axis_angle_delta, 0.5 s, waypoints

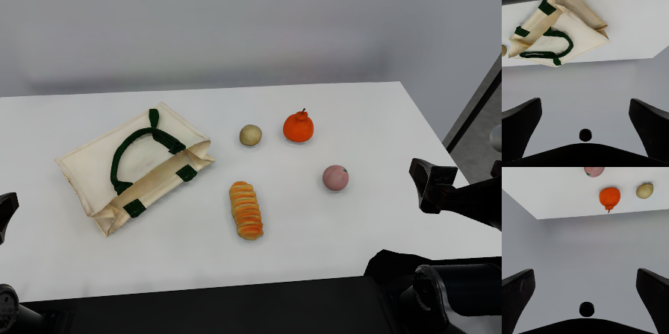R 108 -301 334, 90 -1 -44, 5 100 6, 99. L 110 310 310, 86 3 -51, 0 100 6, 99. Camera -119 -32 623, 65 -3 -76, -6 -100 0

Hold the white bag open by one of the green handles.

left position: 7.1 -2.1 3.3; rotation: 0.31 0.59 -0.75 18.1; gripper: 5.0
